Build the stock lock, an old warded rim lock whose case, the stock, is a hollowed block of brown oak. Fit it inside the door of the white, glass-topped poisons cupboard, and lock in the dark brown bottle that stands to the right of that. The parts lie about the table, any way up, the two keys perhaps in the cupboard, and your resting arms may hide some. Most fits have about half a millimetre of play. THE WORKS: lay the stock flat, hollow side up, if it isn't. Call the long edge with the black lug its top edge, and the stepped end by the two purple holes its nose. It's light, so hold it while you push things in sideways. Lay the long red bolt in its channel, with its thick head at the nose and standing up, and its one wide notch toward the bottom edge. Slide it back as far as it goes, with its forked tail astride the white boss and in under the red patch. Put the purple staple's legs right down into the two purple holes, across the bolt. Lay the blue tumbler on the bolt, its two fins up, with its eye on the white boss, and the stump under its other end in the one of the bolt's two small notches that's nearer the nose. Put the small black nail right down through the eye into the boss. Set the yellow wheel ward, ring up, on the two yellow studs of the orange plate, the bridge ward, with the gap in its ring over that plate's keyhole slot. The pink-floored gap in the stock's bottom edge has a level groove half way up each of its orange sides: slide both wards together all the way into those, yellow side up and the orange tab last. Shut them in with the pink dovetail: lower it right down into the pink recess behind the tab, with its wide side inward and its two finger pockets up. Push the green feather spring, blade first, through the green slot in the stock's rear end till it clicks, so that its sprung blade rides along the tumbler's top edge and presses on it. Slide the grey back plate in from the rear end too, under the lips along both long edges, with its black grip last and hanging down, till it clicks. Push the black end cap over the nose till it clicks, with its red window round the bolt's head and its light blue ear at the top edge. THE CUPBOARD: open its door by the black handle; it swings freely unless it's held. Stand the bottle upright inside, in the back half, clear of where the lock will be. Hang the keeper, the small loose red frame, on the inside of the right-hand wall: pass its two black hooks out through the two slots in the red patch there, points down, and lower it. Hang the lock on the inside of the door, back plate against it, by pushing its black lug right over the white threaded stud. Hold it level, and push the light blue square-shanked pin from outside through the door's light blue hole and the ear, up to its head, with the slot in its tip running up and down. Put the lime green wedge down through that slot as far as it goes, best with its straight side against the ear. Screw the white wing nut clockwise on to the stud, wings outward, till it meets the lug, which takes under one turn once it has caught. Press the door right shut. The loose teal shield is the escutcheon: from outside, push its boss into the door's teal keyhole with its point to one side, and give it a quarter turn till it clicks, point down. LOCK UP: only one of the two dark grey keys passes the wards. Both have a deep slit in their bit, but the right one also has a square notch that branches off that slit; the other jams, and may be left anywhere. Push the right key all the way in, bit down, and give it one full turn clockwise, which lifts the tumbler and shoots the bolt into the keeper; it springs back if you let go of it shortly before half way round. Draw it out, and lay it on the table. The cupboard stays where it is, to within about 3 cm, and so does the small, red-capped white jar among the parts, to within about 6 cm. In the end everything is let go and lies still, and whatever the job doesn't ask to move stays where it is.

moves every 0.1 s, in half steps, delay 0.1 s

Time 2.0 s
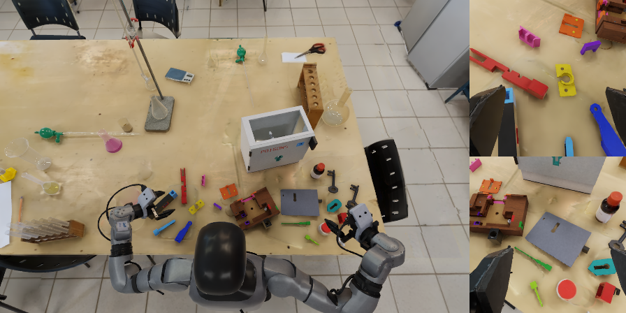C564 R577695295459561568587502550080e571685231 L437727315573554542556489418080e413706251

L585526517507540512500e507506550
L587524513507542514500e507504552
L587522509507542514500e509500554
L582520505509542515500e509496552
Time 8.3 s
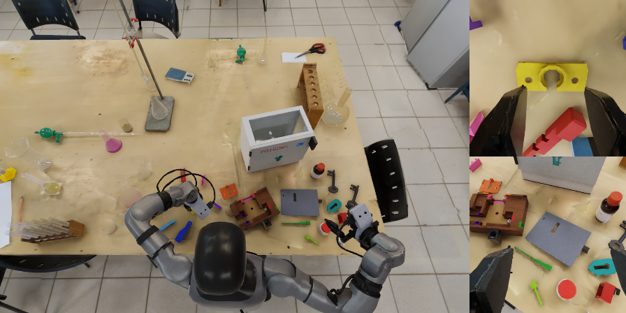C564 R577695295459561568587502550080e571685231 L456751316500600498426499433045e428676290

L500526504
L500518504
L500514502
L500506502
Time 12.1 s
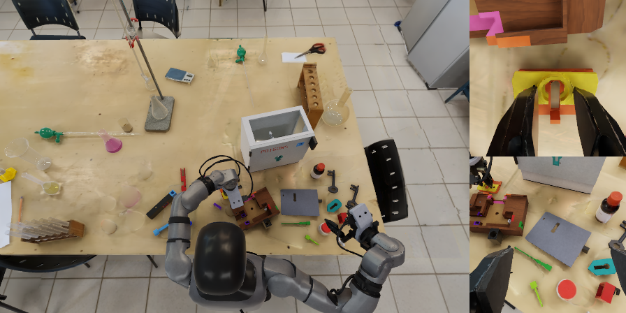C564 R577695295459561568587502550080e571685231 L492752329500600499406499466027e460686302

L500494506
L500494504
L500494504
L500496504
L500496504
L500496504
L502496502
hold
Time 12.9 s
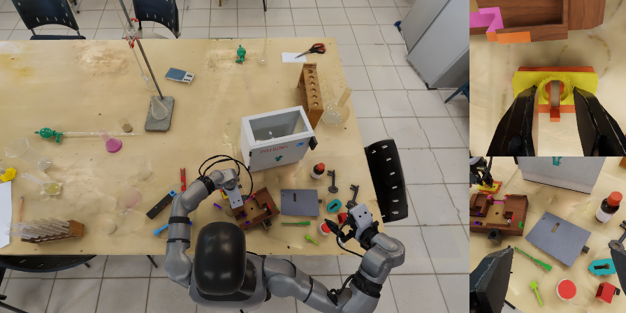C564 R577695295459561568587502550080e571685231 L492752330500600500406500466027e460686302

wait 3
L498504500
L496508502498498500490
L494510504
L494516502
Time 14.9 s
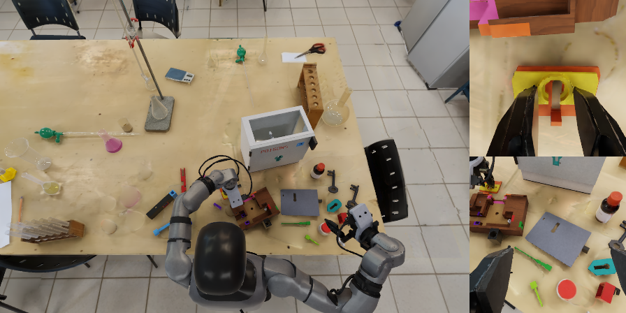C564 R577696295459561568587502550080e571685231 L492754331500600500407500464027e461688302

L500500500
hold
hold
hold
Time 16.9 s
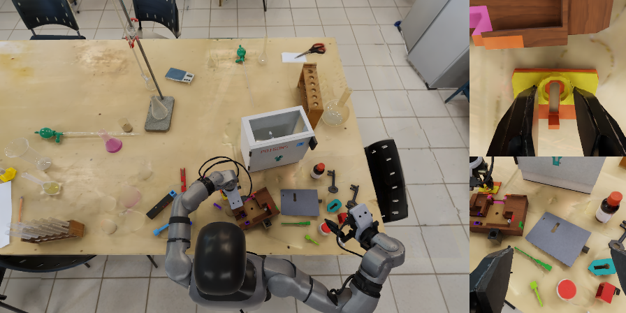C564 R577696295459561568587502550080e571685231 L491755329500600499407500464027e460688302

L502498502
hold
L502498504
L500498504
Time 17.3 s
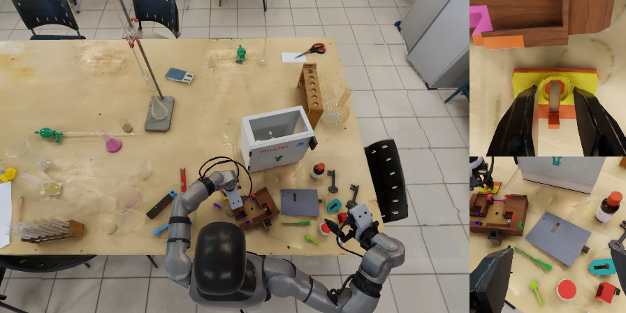C564 R577696295459561568587502550080e571685231 L491755330500600500407500464027e460687302

L498498504
hold
hold
L500500500
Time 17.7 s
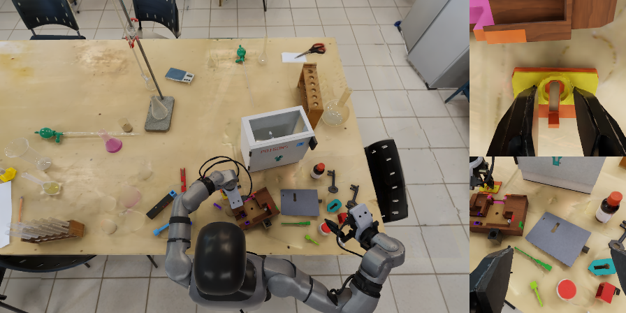C564 R577696295459561568587502550080e571685231 L491755330500600500407500464027e460688302

L500502500
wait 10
L500502498500500500514
L500502500500500500508
hold
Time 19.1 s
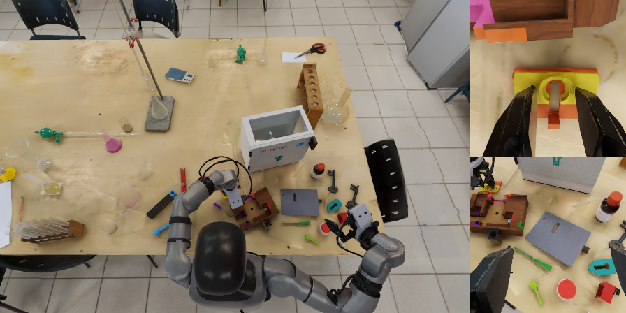C564 R577696295459561568587502550080e571685231 L492755330501600501407501464033e460688302

L496502498
hold
hold
hold
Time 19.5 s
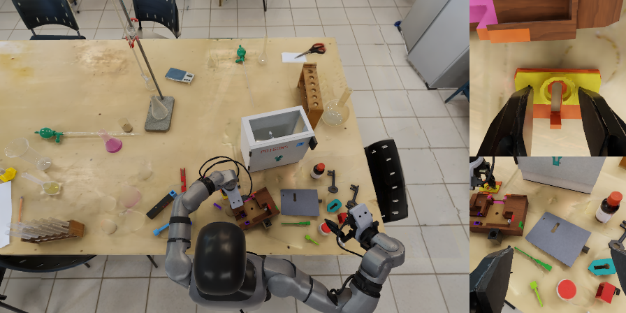C564 R577696295459561568587502550080e571685231 L492755330501600501407501464035e460688302

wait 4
L498494498
L498490498
L498468498
L500446502
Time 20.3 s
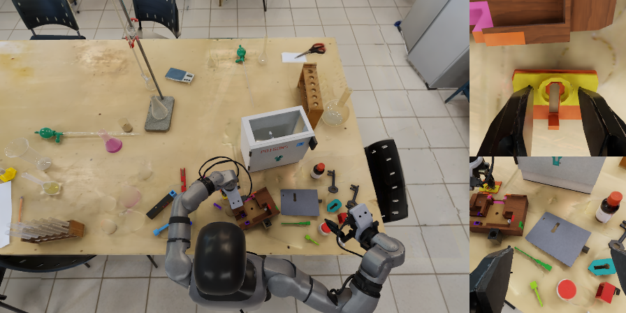C564 R577696295459561568587502550080e571685231 L491755330500600500407500464035e459687302

L500442504499486484500
L494450502498474470500
L484464501497458458500
L484468499497452450500
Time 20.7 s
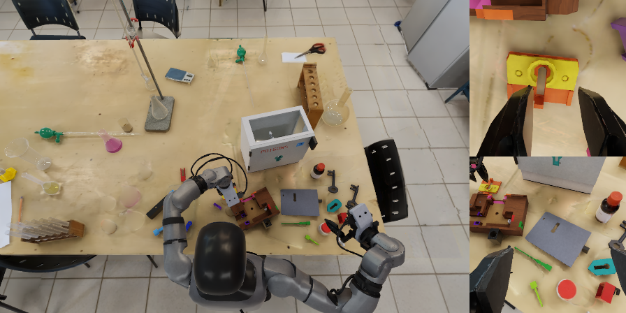C564 R577696295459561568587502550080e571685231 L487748329507600498411506454035e452683301

L484472499499448446500
L484478495497446446500
L483480491497446448500
L485480489499446448500
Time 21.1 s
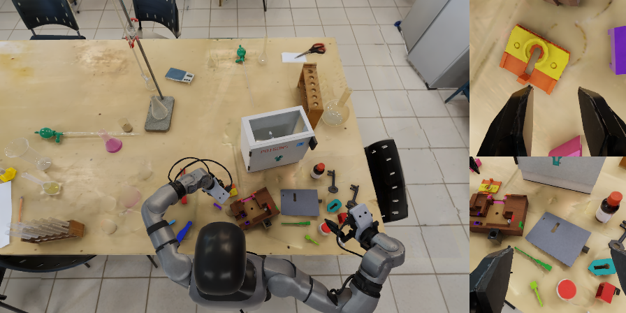C564 R577696295459561568587502550080e571685231 L481746329535594504436527428035e436682296

L481480491501444448500
L483482489501444450500
L483482491503442452500
L479482491503440454500
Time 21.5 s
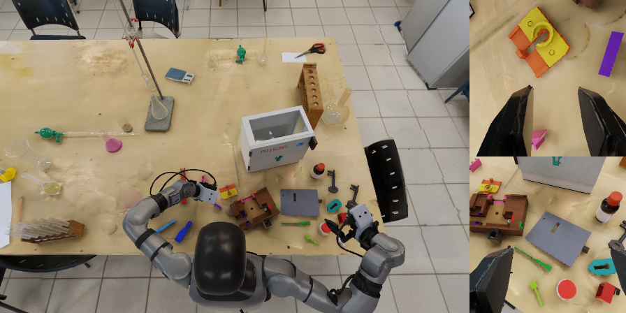C564 R577696295459561568587502550080e571685231 L474745327555581521476539411035e423683286

L477486491505438456500
L475488491505438456500
L471490490505436458500
L471490486504436460500
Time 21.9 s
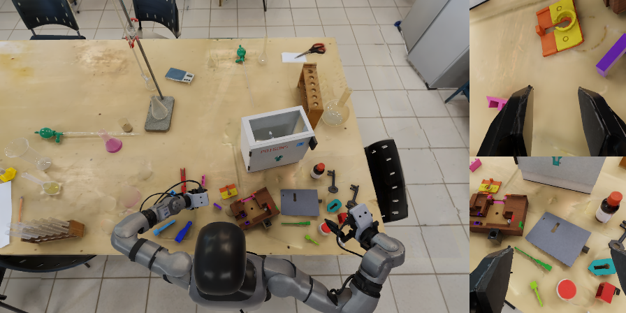C564 R577696295459561568587502550080e571685231 L468744325560566545521541412035e416684277

L469492486502434462500
L465494484502432464500
L463496482500430466500
L461496482500430468500
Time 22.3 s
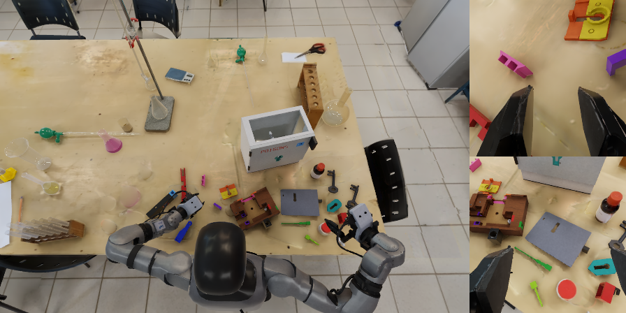C564 R577696295459561568587502550080e571685231 L461745323549554569562534429035e414686271

L459498480498428468500
L457500479496428468500
L457502477494428468500
L457504477494430470500
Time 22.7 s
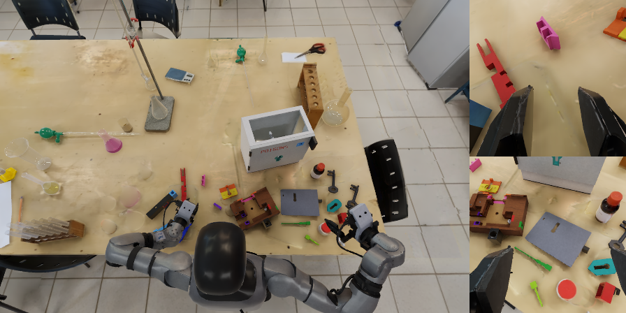C564 R577696295459561568587502550080e571685231 L453745319524548584591521463035e413689269

L457506477494428470500
L455508477494428470500
L465510490497448476500
L476512503497468484500
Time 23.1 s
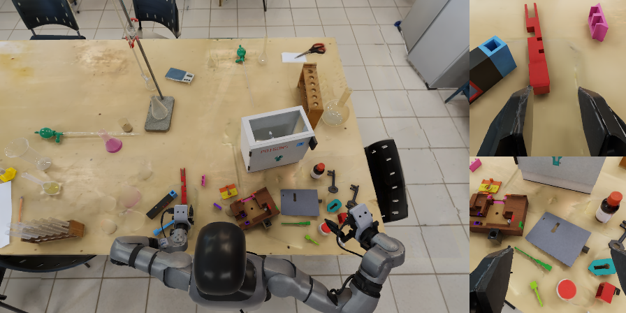C564 R577696295459561568587502550080e571685231 L446747316495549587600505503035e414694270

L486508507498484494500
L492506500498490496500
hold
hold
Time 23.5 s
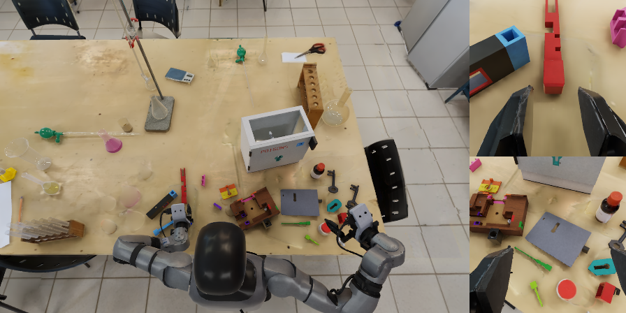C564 R577696295459561568587502550080e571685231 L443748317488550586599501513035e414697271

L502502496
L502502494
L502502496
L502500496
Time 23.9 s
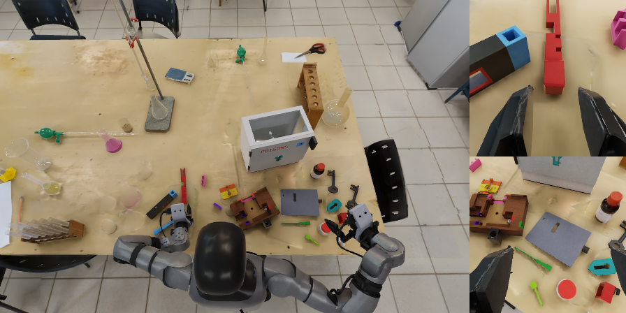C564 R577696295459561568587502550080e571685231 L443748317488550586599500514035e415697271

hold
hold
hold
hold
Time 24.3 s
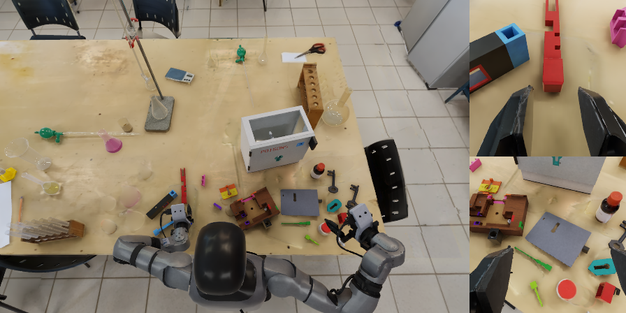C564 R577696295459561568587502550080e571685231 L444748317488551585599499514035e415697271

L499504512
L495510524500502502500
L494516534
L496514538
L498510536
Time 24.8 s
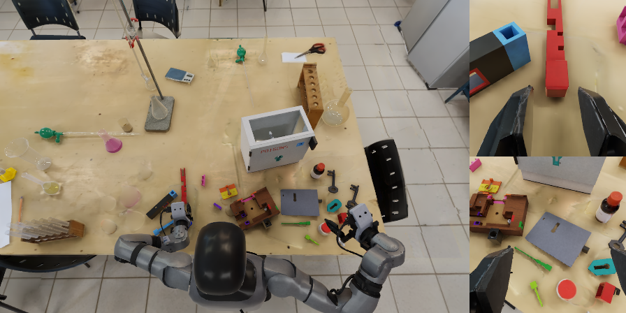C564 R577696295459561568587502550080e571685231 L443751319488552585599500514035e415698272

L496508534
L498504528
L497500524
L499496518
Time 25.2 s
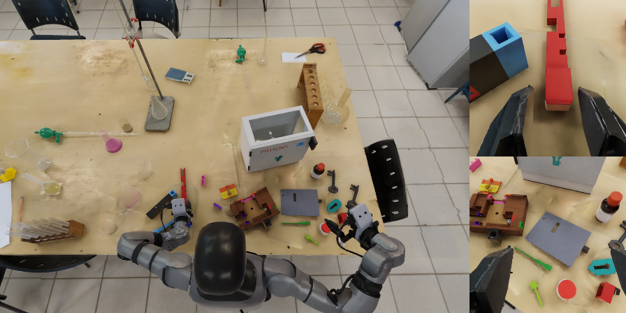C564 R577696295459561568587502550080e571685231 L442754323488552584599501514035e416699273

L503494514
L505492512
L505492512
L503492512
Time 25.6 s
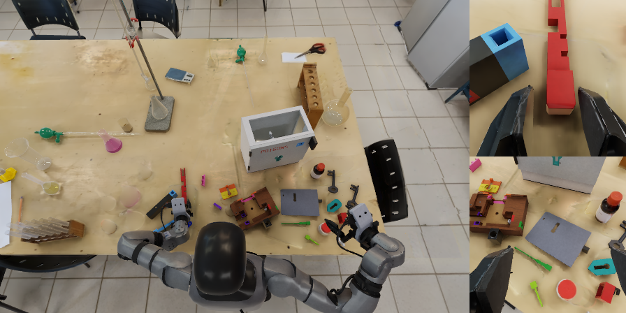C564 R577696295459561568587502550080e571685231 L442754324488552584599501514035e416699274

L503492512
L502494508
L502496504
L502498504
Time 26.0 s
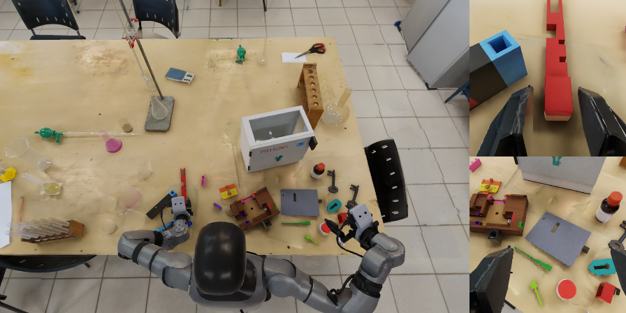C564 R577696295459561568587502550080e571685231 L442753325488551585599501514035e416699274

hold
hold
hold
hold
L500500500500500500474
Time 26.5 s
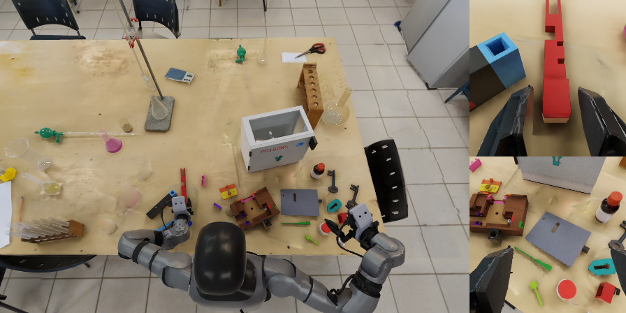C564 R577696295459561568587502550080e571685231 L442753325488551585599500514035e416699274

L500500500500500500474
L500500500500500500486
L500500500500500500490
L500500500500500500490
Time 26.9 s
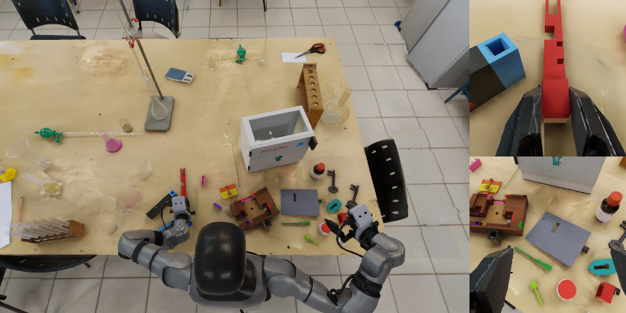C564 R577696295459561568587502550080e571685231 L442753325488551585599500514020e416699274

L500500500500500500490
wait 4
L500494500
L500488500
L502470498502502500490
L504454496
L539446482504528494490
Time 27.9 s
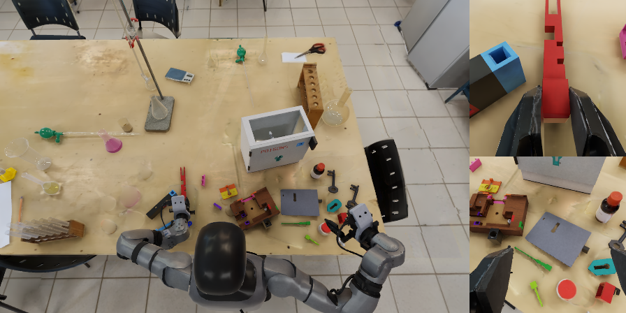C564 R577696295459561568587502550080e571685231 L442750325488550586599501513020e416696273

L580448465503554488490
L605460452503572484490
L617468447499576484490
L615476443497576486490
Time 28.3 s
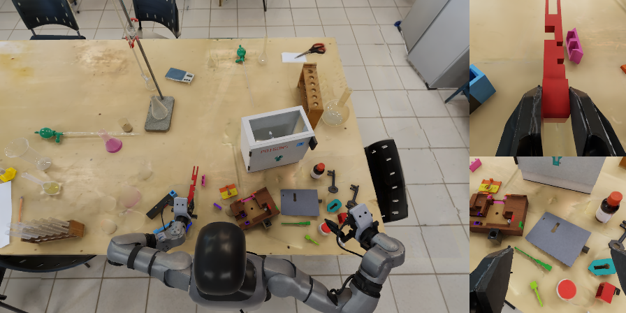C564 R577696295459561568587502550080e571685231 L454741321517548586599494484020e413689269

L613480439495574486490
L608486435491574489490
L606486433491574489490
L602490432490574493490
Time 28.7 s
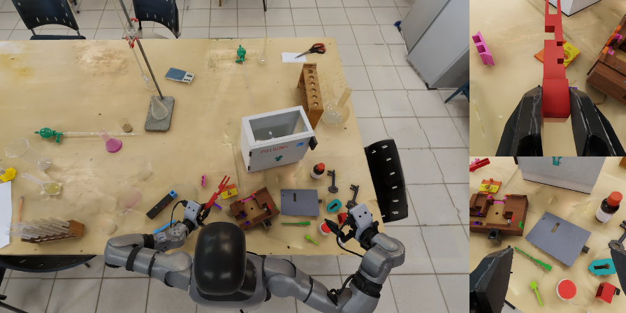C564 R577696295459561568587502550080e571685231 L473737312556547568581485444020e413687269

L602494428488574493490
L592506428482568501490
L580518427478560507490
L545532453485536509490
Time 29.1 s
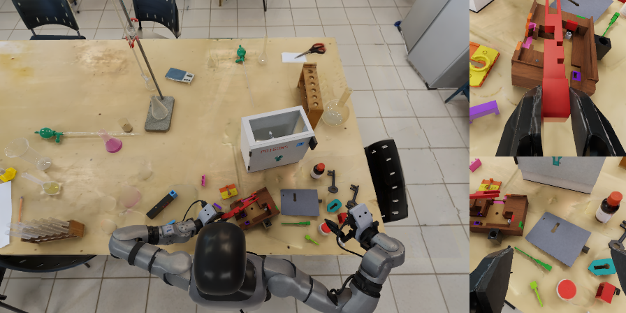C564 R577696295459561568587502550080e571685231 L491736300580548534549479416020e415687274

L515538479492516504490
L498526498
L500516496
L502506494
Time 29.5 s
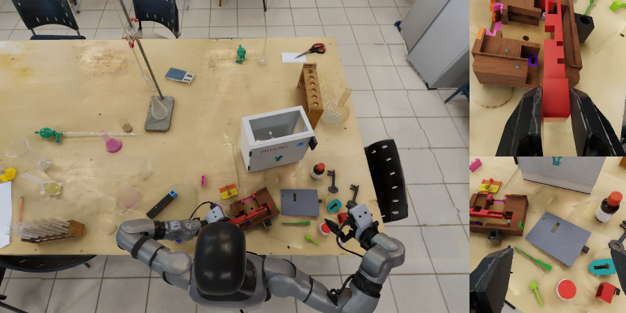C564 R577696295459561568587502550080e571685231 L494741297582552523540477411020e418690280

L502504492
L502504492
L502502492
L502502492
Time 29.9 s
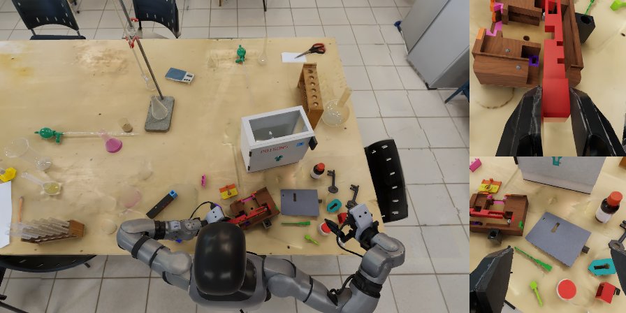C564 R577696295459561568587502550080e571685231 L494741297582552523540477411020e418690280

L502502494
L502500496
hold
hold
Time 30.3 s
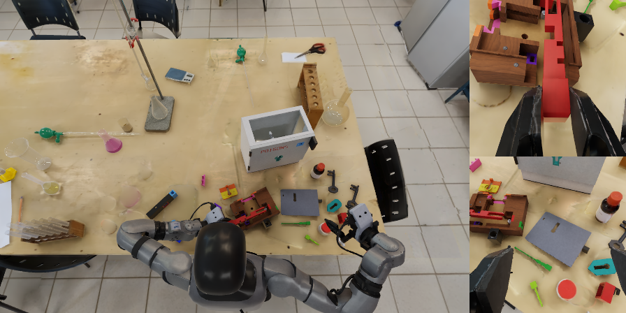C564 R577696295459561568587502550080e571685231 L494742296582552523540476412020e418690280

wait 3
L500504500
L500510500
L498514500498498500490
L496512502
L496510504
L498512504
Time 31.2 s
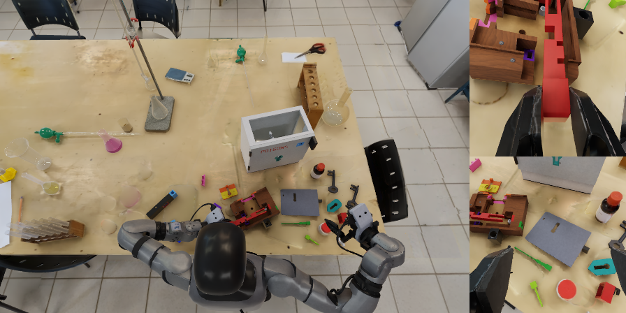C564 R577696295459561568587502550080e571685231 L494743296582552522540474412020e418692280

L498514504
L498512504
L496510504502498504490
L496512504
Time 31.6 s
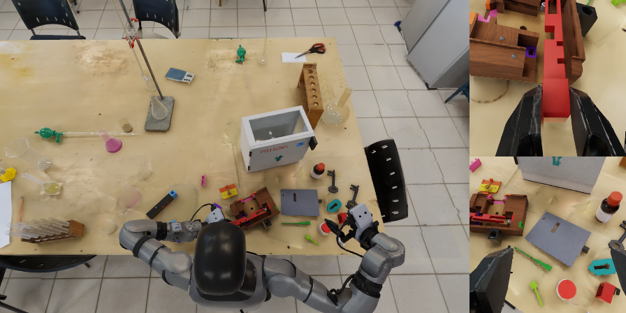C564 R577696295459561568587502550080e571685231 L494745296582552522540474412020e419693280

L496514502
L496514502
L496512506
L498512506504500502490
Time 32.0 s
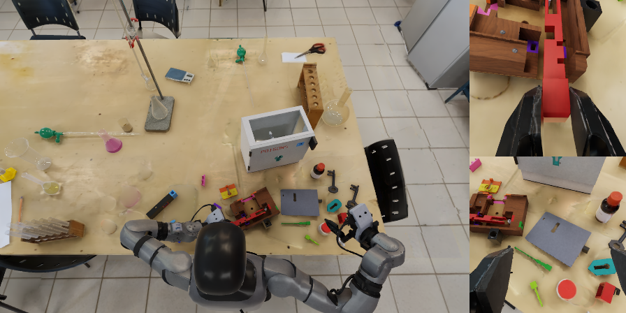C564 R577696295459561568587502550080e571685231 L494747296582553523541475412020e419694281

L498512504
L496508506506500502490
L493504510506498502490
L495502510510498505490
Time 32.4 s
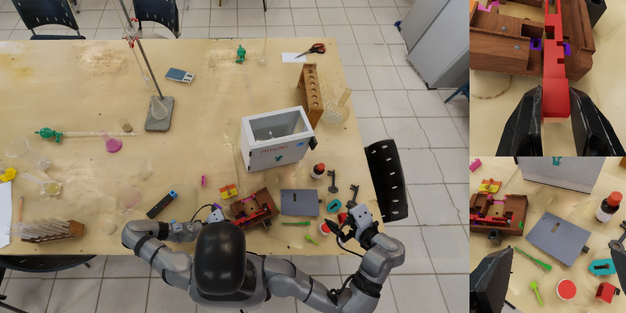C564 R577696295459561568587502550080e571685231 L494748296582553524541477412020e420695281

L494502508516498507490
L496504504519498509490
L496504504521498509490
L498508502518498505490
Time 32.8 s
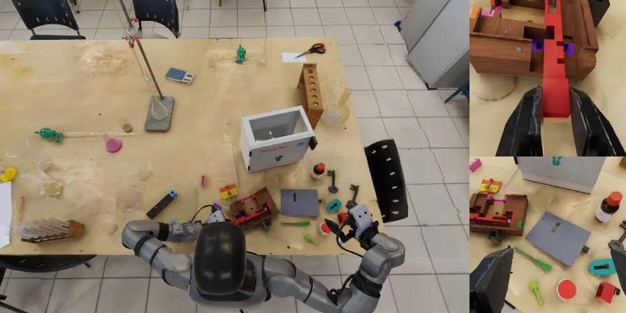C564 R577696295459561568587502550080e571685231 L494749297580553528541485410020e420695281

L496510500518496503490
L498512500516496501490
L498510500514498501490
L498508500510498501490
